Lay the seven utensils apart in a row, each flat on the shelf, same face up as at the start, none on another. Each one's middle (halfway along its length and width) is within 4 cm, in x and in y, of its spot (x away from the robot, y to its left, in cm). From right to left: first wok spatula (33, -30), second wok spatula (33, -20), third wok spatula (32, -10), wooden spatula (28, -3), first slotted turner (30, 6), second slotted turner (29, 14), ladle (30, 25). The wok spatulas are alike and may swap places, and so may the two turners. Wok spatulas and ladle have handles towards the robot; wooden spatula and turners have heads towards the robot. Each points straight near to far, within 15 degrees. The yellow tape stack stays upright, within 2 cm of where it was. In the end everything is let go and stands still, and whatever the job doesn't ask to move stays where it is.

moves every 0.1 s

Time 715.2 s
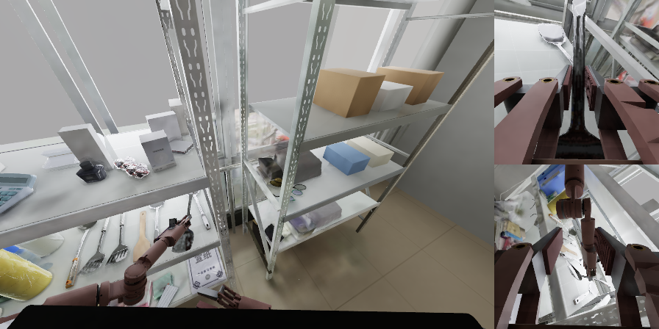C537 R464643284405503531514415551037e597621227 L430674371518544588596473494014e365621262 E500537

L520495462500515498490e472489481
L506499485499506499490e489495493
L500500497
hold
hold
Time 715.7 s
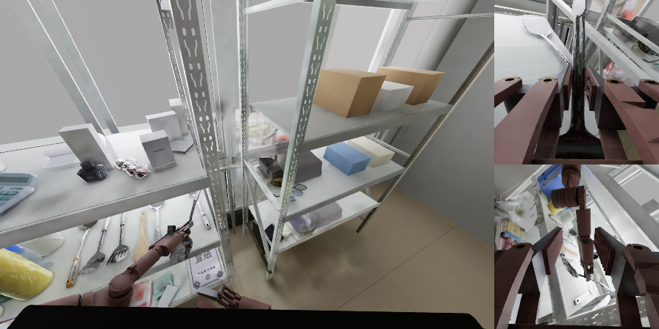C537 R464643284405503531514415551037e597621227 L433674364527545585595472485014e357618257 E500537

hold
L502502494498500498490e499499496
L507511475493501493490e494497486
L513519449485503486490e486492472
L518520426478504479490e479486461
L523511409474503473490e476479454
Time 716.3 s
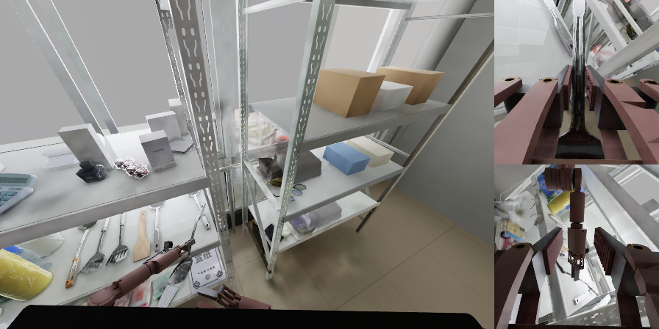C537 R464643284405503531514415551037e597621227 L440679339544556570583445492014e351614245 E500537

L527496400472502470490e474472450
L529477399471501467490e475466450
L527457407470499466490e476461453
L522442421472498467490e479458459
L518434439475496469490e482459466
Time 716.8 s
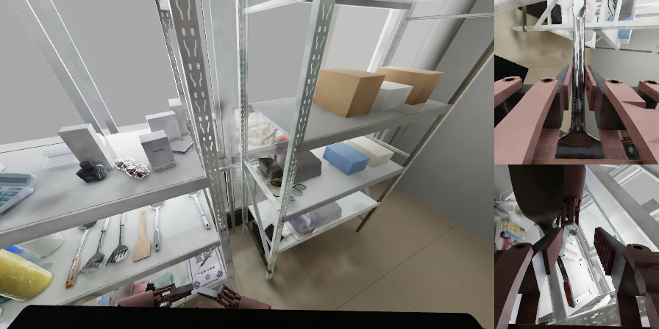C537 R464643284405503531514415551037e597621227 L453658292577548541537413533014e339596223 E500537

L511437458480496475490e486463474
L506449474485496481490e490471482
L502469486491497488490e495482489
L500489495497499496490e499493495
L500498499
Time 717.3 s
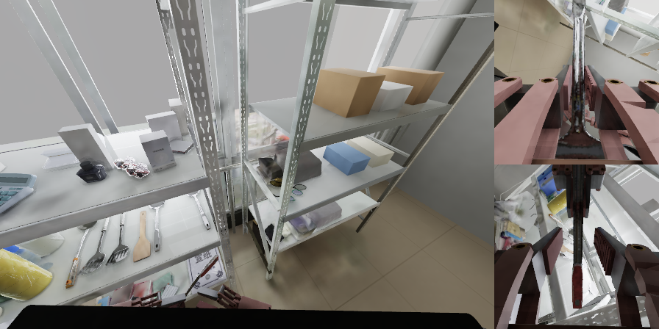C537 R464643284405503531514415551037e596621227 L455641282586537536514416552014e334585215 E500537

hold
hold
hold
R497504502 L504504499
R494509503 L507508498
R492510503 L509509498
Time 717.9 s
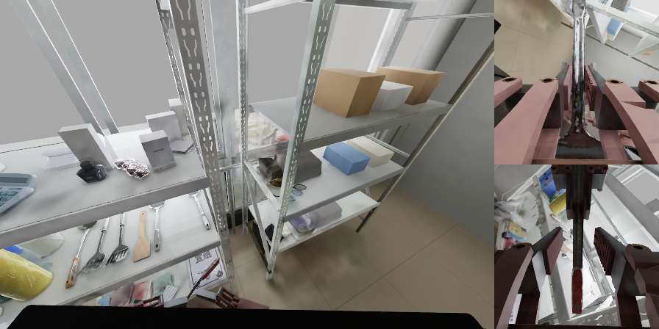C537 R463646284405503530513416552037e594621228 L456644281586537536515416552014e336587215 E500537

R492510503 L509509498
R492510503 L509508498
R492511504 L509509498
R496505503500500500462 L505505499
R499500501500500500462
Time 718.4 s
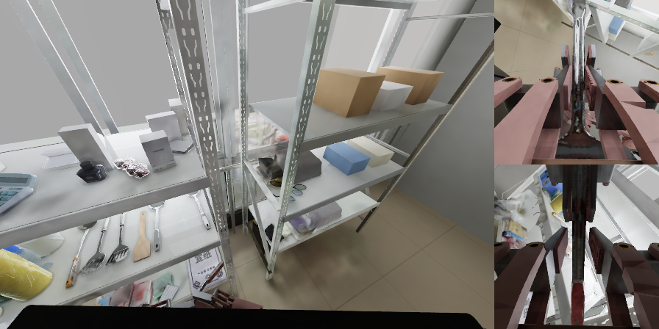C537 R460651285405503530513416552020e589621230 L460648280586537536515416552014e339591214 E500537

R500500500500500500475
R500500500500500500485
R500499500500500500485
R500499500500500500485
L500499500500500500523
L500499500500500500523
L500500500500500500519
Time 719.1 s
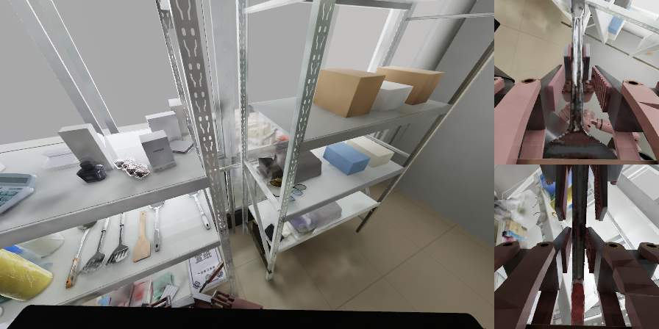C537 R460651285405504530513416552015e589621230 L460647280586537536515416552031e339591214 E500537

L500500500500500500505
hold
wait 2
L494500501
L489500503
L487500504
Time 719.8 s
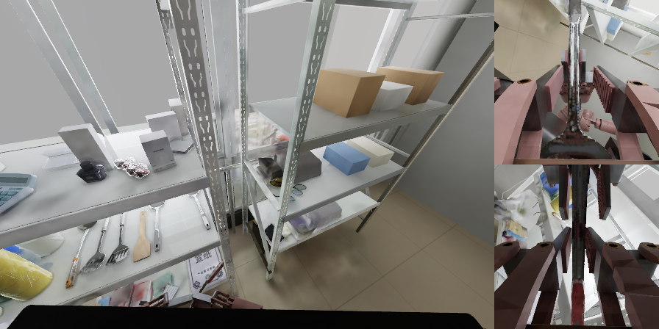C537 R460651285405504530513416552015e589621229 L457647281586536536514415551035e338590214 E500537

L486500504
L492500502
R500500500521500494490 L497501500
R500500500543499488490
R500500500547498487490
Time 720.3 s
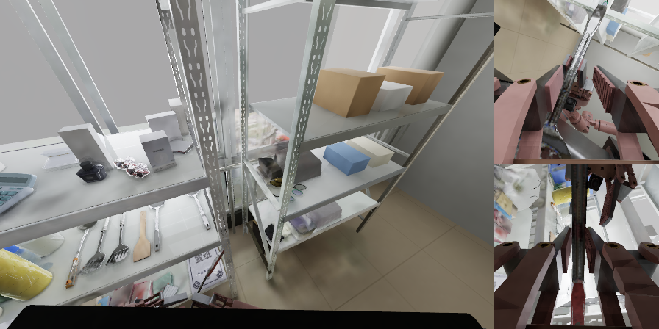C537 R460651286405503530500401512015e587620227 L455647282586536536514415551035e337588215 E500537

R500500500548498487490
R500500500548499487490
R500500501548499487490
R500499501548499486490
R500499500548499486490
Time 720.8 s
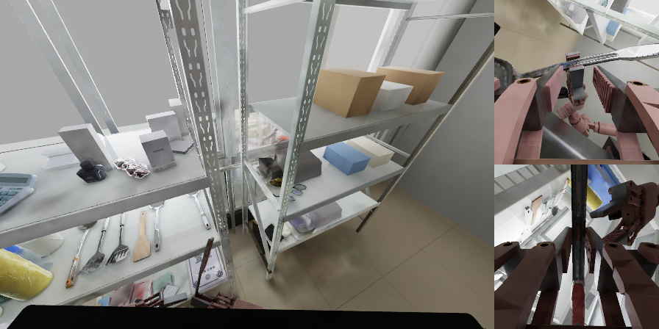C537 R459651285405504530475435428015e583618224 L455647282586536536514415551035e337588215 E500537

R500500500548499487490
R500500501547499487490
R500500500547499487490
R500499500548499487490
R500499500548499486490
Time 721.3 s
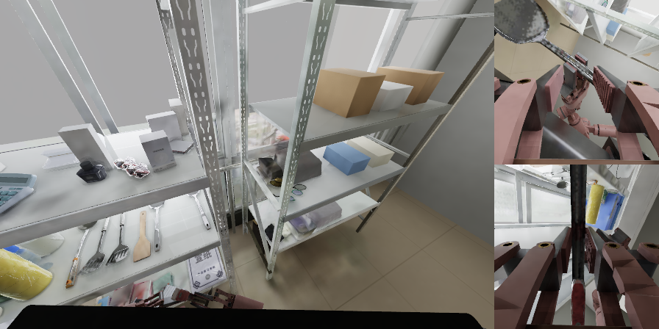C537 R459651285405503530472528408015e579616221 L455647282586536536514415551035e337588215 E500537

R500500500547498486490
R500499501547498487490
R500499501548499487490
R500500500526500493490 L506499499
R500500500504500499490 L512499497
